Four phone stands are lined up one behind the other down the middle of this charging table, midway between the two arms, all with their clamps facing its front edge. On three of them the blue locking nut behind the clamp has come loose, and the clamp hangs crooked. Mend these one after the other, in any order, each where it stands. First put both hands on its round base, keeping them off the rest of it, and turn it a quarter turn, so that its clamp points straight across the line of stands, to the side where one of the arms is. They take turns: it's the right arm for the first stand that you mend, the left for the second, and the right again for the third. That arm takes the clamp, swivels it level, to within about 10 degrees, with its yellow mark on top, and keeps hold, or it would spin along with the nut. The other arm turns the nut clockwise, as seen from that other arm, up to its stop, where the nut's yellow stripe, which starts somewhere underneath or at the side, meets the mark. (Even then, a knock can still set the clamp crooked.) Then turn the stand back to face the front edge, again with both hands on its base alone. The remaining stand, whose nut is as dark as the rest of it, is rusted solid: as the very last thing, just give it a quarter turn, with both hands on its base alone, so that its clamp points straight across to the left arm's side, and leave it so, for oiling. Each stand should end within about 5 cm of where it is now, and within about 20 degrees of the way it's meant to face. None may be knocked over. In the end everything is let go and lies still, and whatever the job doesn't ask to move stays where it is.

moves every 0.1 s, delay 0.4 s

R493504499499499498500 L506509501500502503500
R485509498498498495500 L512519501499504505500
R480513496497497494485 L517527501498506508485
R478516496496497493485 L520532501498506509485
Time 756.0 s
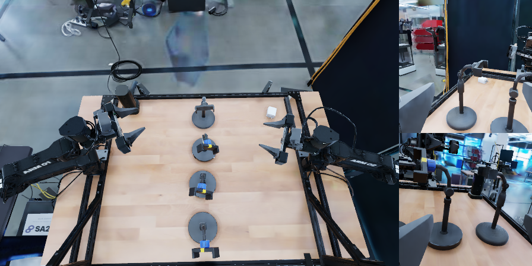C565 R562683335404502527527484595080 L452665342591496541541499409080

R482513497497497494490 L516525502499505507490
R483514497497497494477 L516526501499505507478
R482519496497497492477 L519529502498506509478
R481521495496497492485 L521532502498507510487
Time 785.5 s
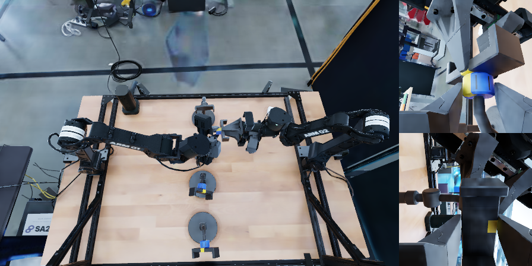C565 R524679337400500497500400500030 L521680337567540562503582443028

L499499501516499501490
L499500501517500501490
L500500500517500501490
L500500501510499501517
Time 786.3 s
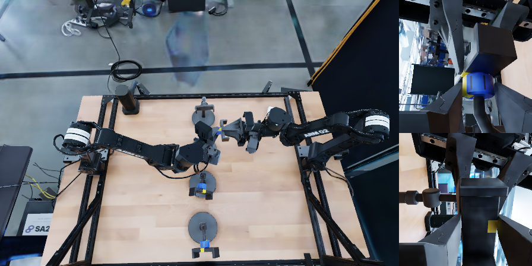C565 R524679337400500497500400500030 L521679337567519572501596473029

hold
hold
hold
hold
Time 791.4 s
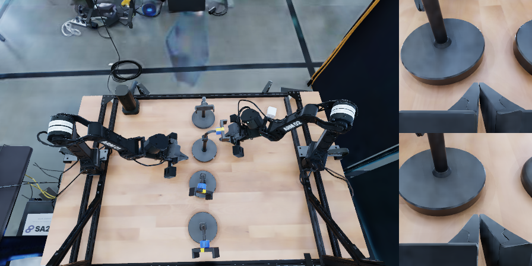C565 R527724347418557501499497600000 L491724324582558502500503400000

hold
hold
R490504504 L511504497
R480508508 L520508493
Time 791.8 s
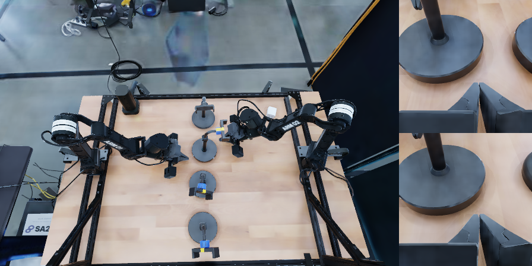C565 R527725347418558500500500600000 L491725324582557500499501400000

R482507503 L518507498
R488506495 L511505505
R493503489 L507501511
R493498487 L506496513
R499498489 L500496512
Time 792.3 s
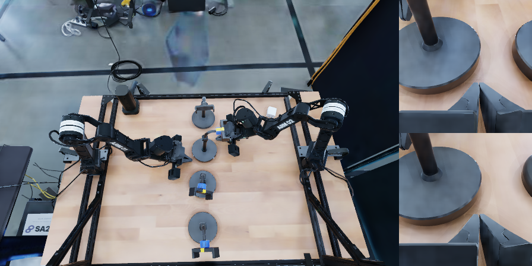C565 R522727349418557500500500600000 L496727323582558500499501400000

R504497487 L496497513
R506498486 L495497514
R505498485 L496497514
R503498485 L496498514
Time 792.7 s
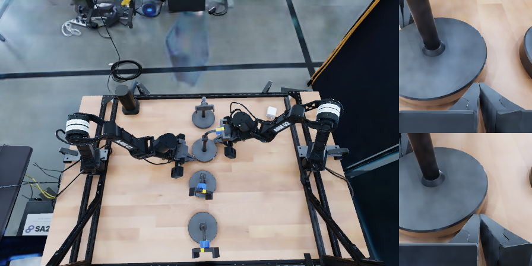C565 R520728347419558503503499600000 L498728324581559497497499400000

R502498486 L497498514
R501498486 L498498514
R500497486 L500497514
R499497486 L501497513
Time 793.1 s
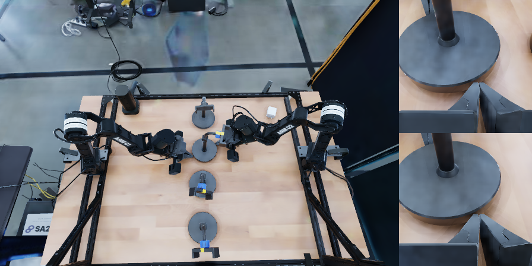C565 R523728343419559503503499600000 L495729329580559498498499400000

R498497486 L503497513
R497497487 L504497512
R496496488 L504497512
R494495489 L506495512
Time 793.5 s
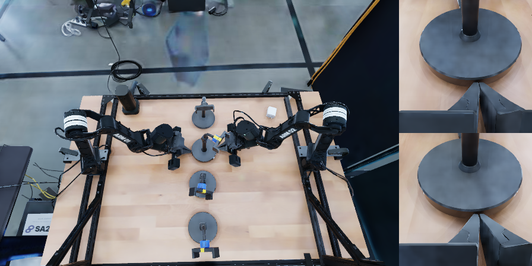C565 R524729337419559501501500600000 L493729334581559500500500400000

R492494491 L507496510
R491495491 L508496509
R490494492 L509497508
R489494494 L511496507
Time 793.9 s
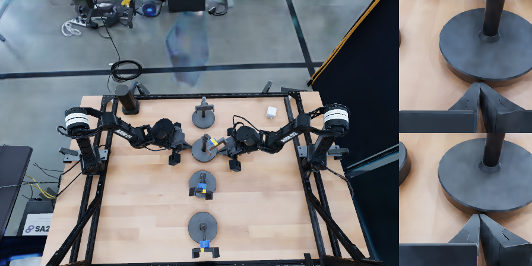C565 R524729331419559500500500600000 L494729340581559501501500400000

R488495495 L511497505
R494498494500501502500 L505499506
R501500494 L498500506
R508494496 L492494504
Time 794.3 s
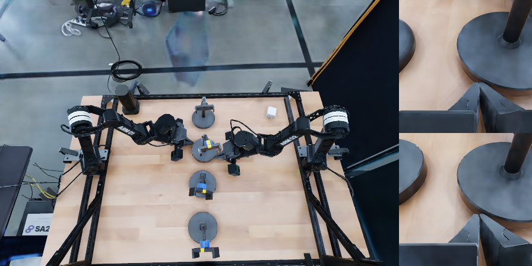C565 R522728327420560498498501600000 L496728344581559502503500400000

R513489496 L487488504
R517483498 L484482503
R518478499 L482479500
R512487500 L489486499
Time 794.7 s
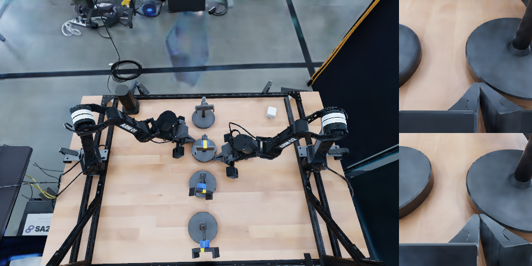C565 R520727325418557500500500600000 L497728347582558500500500400000

R504496500 L496496499
L499500500
hold
hold
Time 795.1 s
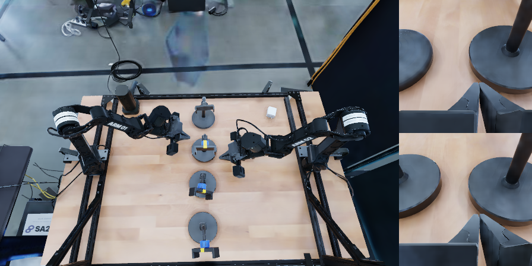C565 R526720324418557500500500600000 L492721348582557500500500400000

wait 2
R500501494 L498501489
R500502488 L495501478
R499502482 L492502469
R500503481 L493501467
R500503484 L494502471
R500503483 L495501470
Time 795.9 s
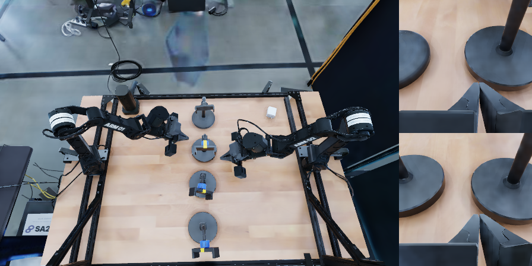C565 R526720322418557500499500600000 L491720345582557499499500400000

R500502481 L495501467
R499502480499500500500 L495501463
R499501488 L496501478
R500502488 L497500478
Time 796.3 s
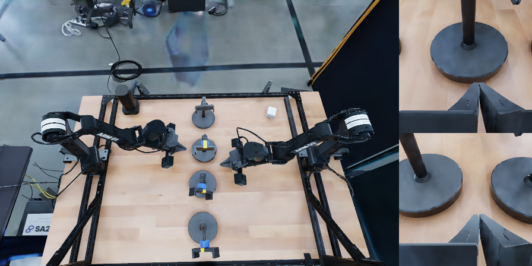C565 R526721315418557500500499600000 L488720332582558500499500400000

R499501484 L497500471
R499502479 L497500464499499500500
R499501488 L498500479
R500502488 L499501478
